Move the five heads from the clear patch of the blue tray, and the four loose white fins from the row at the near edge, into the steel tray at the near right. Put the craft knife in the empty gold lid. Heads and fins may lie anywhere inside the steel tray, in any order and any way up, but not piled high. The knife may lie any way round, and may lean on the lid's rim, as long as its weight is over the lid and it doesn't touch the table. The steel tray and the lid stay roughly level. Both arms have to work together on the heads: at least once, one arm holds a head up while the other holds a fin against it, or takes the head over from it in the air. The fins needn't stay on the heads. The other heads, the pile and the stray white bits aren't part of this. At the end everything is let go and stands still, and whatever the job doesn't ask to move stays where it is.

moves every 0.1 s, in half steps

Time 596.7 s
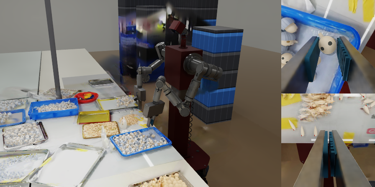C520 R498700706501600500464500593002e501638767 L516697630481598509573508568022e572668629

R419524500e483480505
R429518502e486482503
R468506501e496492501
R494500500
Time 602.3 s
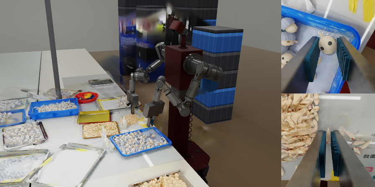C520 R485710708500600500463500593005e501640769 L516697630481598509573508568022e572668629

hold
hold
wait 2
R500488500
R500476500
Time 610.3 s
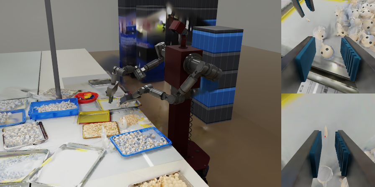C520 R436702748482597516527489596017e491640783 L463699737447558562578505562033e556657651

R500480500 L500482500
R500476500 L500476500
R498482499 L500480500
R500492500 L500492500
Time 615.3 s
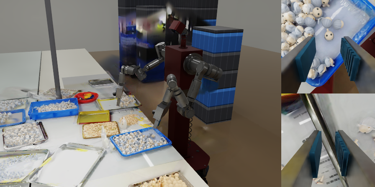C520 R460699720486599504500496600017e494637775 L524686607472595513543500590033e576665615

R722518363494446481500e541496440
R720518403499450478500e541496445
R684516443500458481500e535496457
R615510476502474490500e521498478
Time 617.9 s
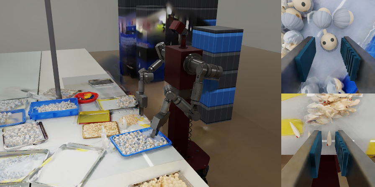C520 R502710700500600500465500594017e505640764 L521704608472595512553505584033e587672619

R500504500 L497514503
L497510501
R500500500500502500489 L498506499500500500481
R500500500500502500489 L500502500500500500481
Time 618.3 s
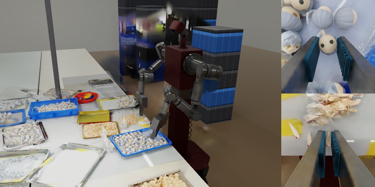C520 R502710700500600500465500594006e505640764 L521706608472595512553505585022e588673620

L500500500500500500492
L500500500500500500492
L500500500500500500492
hold
R500492500 L500488500
R500484500 L500476500
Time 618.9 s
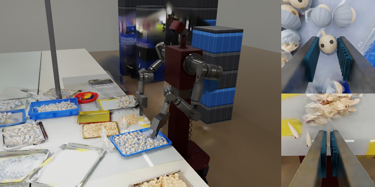C520 R502710701500600500465500594005e505640764 L522706608473595512553504584022e588673620

R500486500 L500478500
R501484498 L500478500e480494510
R500480500 L500474500e475494510
R500484500 L497478501
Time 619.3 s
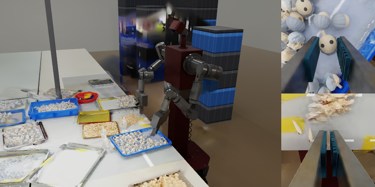C520 R502707701500600501466499594005e505639764 L522701609473595513554504584022e583671620

R500486500 L498478499
R500482500 L500474500
R500484500 L500478500
R501484498 L498478499
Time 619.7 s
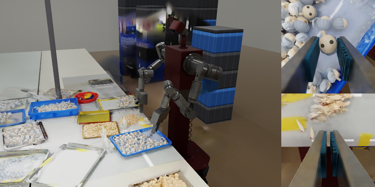C520 R502703701500600501466499594005e504638763 L522696609473595512554504584022e580669619

R500482500e504500495 L498472499
R500486500e506502496 L500478500
R501494498 L500490500
hold
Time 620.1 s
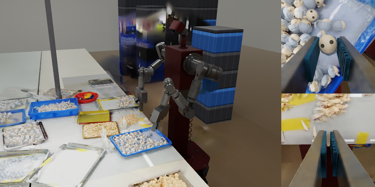C520 R502701700500600500466500594005e504637763 L522693608473595512554504584022e578668619

hold
hold
R476498506500504500500e493500508
R416496527496516499500e473502528
R343492562494530500500e449504558
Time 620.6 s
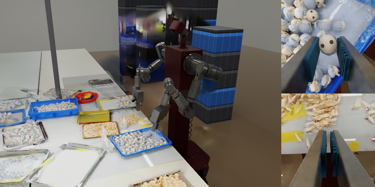C520 R490700705501600498473502596005e501638767 L522693608473595512554504584022e578668619

R290488605494540500500e437502579
R275484646494546500500e436498594
R289484677492548499500e441498604
R325486683492544499500e453496600
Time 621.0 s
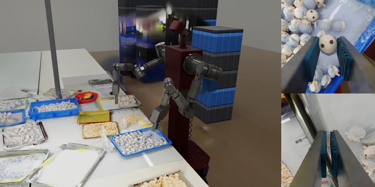C520 R451698731500600494500506600005e489637784 L522693608473595512554504584022e578668619

R374490659494534500500e468496582
R431494603497520501500e482496549
R474496542500508500500e493498519
R495498507
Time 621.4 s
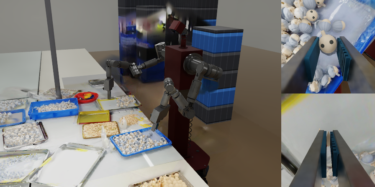C520 R433696754499600492517508598005e485637795 L522693608473595512554504584022e578668619

hold
hold
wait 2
L494502506e499500502
L475504521503504503490e494500504
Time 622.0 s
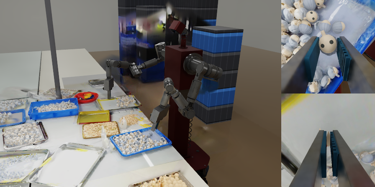C520 R433696754499600492517508598005e485637795 L520693610472595513554504584022e577668619

L451506542506506506490e490498511
L430510564508508507490e484498515
L415512588510512508490e478496520
L406512613513514511490e474494525
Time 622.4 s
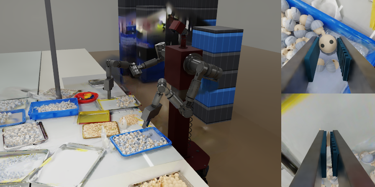C520 R433696754499600492517508598005e485637795 L505695625468592521559502581022e574667623

L402512637515516512490e473494528
L405512657515516512490e469492531
L411510674515518512490e468490535
L423508689517518512490e467488539
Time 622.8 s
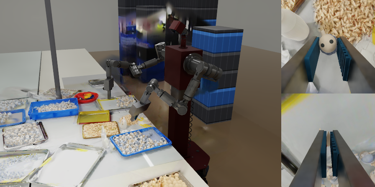C520 R433696754499600492517508598005e485637795 L485697659463586536568499573022e567665630

L437504698517518512490e469486540
L455504701517518512490e470484540
L473502697515516512490e472484541
L488502685515516512490e474482542
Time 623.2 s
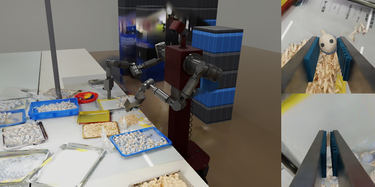C520 R433696754499600492517508598005e485637795 L477698701461577550577497564022e561662638

L499500672513516511490e475482540
L509500652512514509490e478480537
L514498633510514508490e481482534
L517500611510512508490e485486529
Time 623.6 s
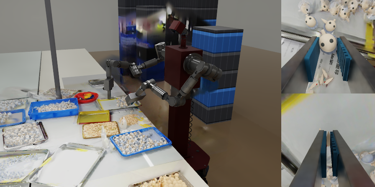C520 R433696754499600492517508598005e485637795 L478698732462570560583497556022e557658645

L517498587508508507490e490488522
L514500560504506506490e492492516
L509500533e496494511
L502500511e499498504
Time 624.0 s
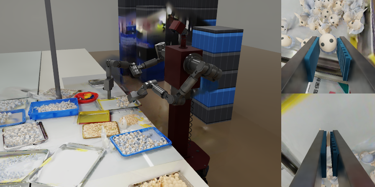C520 R433696754499600492517508598005e485637795 L481698743462567564585498552022e555657649

hold
hold
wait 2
R500512500498496499500 L500506500501498498490
R500524500498492499500 L500510500
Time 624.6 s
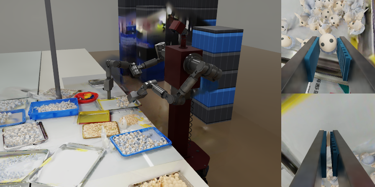C520 R433697754499600491515509598005e485637795 L481699743462567564585498553022e556657649

R500528500500490500500 L502512501503496497490
R502530501500490500500 L500514500e524520521
R499528502497490501500 L500514500501496498490e525520526
R499528502498490499500 L502514501503494497490
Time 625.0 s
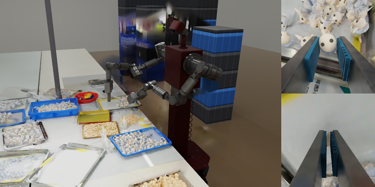C520 R433703754499599490507510599005e486639795 L480701743461567564583496555022e559659652

R500524500 L502516501
R500520500 L500518500
R500516500 L500516500
R502512501 L500512500
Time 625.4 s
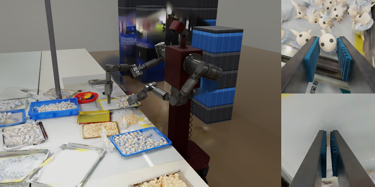C520 R433707754500599489506511599005e486639795 L480704743461566564582495556022e560660653

R500504500500500500513 L500504500500500500514
R500500500500500500513 L500498500498500499511e505502510
R500486500499500502505e504504495 L500494500498500499505e505502510
R500476500e501502496 L502488501
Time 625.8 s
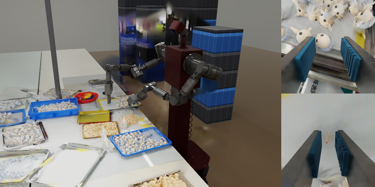C520 R433706754499599489506511599017e487640795 L481704743461567563582495556033e560660654

R500482500 L501490498
R500480500500500500520 L500490500
R500474500500500500520 L500486500
R498478499499500502506 L500488500
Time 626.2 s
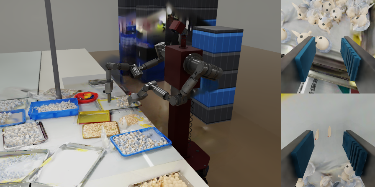C520 R434702754499599490505510599037e486639795 L481702743461567563582494556033e560660654

R498480499 L500488500
R500476500 L500486500
R500478500 L500488500
R499478502 L500488500
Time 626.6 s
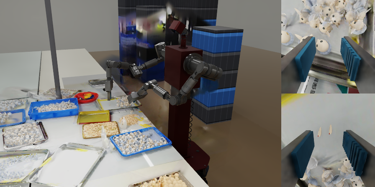C520 R434698754499599490505510599037e486638795 L481700743461567563582494556033e560660654

R499474502 L500486500
R500478500 L500490500
R500478500 L500490500
R500474500499502502500 L500486500
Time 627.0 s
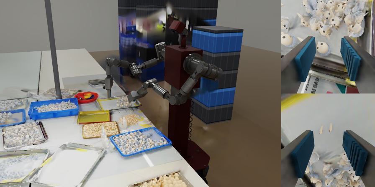C520 R434692754499599490505511599037e485637795 L481697743461567563582494556033e559659654

R498478499e501500492 L500488500
R497492501e503502491 L501494498
R500498500 L500498500
hold
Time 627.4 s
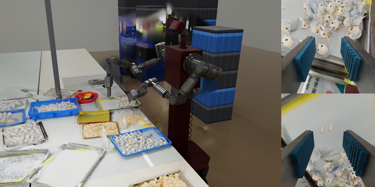C520 R433690754498599489507511599037e485637794 L481695743461567563582495556033e559659654

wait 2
L498502493501498498500e499500496
L491504471500494494500e499502491
L484508443496486488500e500502487
L477512415493478483500e500502483
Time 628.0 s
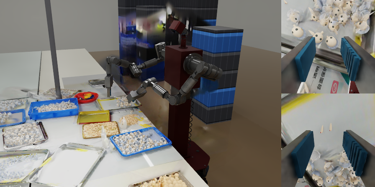C520 R433690754498599489507511599037e485637794 L479697735461571559578490562033e559659652

L476514389492472480500e502504477
L479514365492464476500e502506471
L483512343491458473500e501504467
L491510326489454471500e502504465
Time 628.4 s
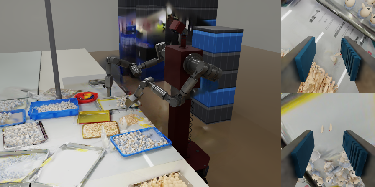C520 R433690754498599489507511599037e485637794 L475699705461581544554482582033e559660646

L503506314490448469500e502502465
L517500306492444469500e505504462
L533496303492442469500e505504462
L550490308494440470500e507502462
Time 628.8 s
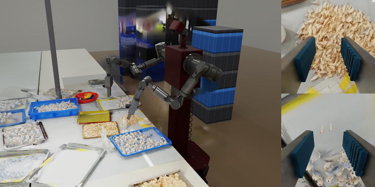C520 R433690754498599489507511599037e485637794 L480699664468592523511479597033e560660638

L566484318496438471500e507502462
L578482331497438473500e507500464
L586480350497440473500e507498469
L591478373498444476500e505496470
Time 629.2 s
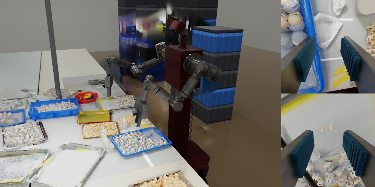C520 R433690754498599489507511599037e485637794 L497695630480598509464484592033e561660631

L587476395500450481500e506498472
L579480416500458483500e504498478
L567484437501466485500e502496482
L550488456502474490500e503498486
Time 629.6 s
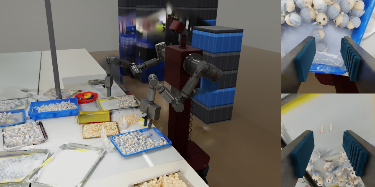C520 R433690754498599489507511599037e485637794 L512691614490599505437490577033e562660627

L530492477500484494500e503498492
L512496491e501500498
hold
hold
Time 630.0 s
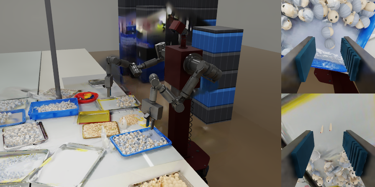C520 R433690754498599489507511599037e485637794 L515690612491600504433491574033e562660626

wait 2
L498512499500502500500
L496524499500504500500
L498518499
L499520497
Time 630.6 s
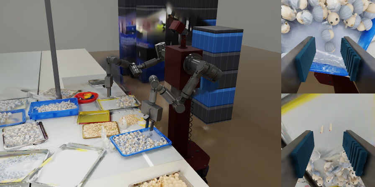C520 R433690754498599489507511599037e485637794 L514693611491599504434491574033e563661625

L497526497500504500500
L499518497e516508485
L498518499e516508485
L497526497499504502500
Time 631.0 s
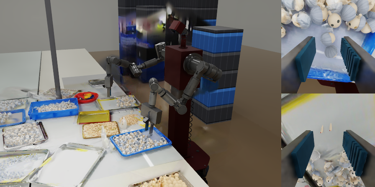C520 R433690754498599489507511599037e485637794 L513698611490599504436490576033e566662624

L499520497
L500518500
L497524501
L499518502
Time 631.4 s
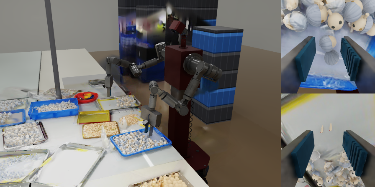C520 R433690754498599489507511599037e485637794 L513702611490599505437490577033e569664623

L499514502
L497514501
L500514500
L500512500
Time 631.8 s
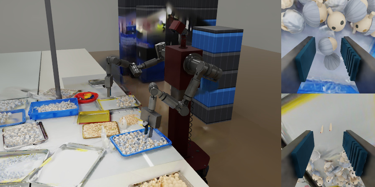C520 R433690754498599489507511599037e485637794 L513705611490599505437490577033e570665624

L500506500501500498481
L500502500500500500481
L500500500500500500492
L500500500500500500492
L500500500500500500492
L500488500
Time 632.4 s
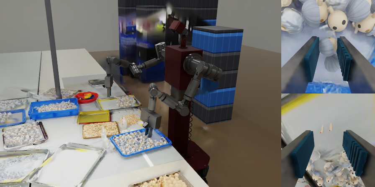C520 R433690754498599489507511599037e485637794 L513705611491599505436490577023e570665624

L500476500
L500480500
L500480500
L500476500
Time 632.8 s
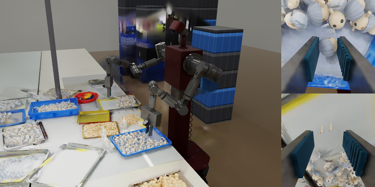C520 R433690754498599489507511599037e485637794 L513701611491600504437491577023e568664623

L500482500
L500480500
L500474500
L497480501
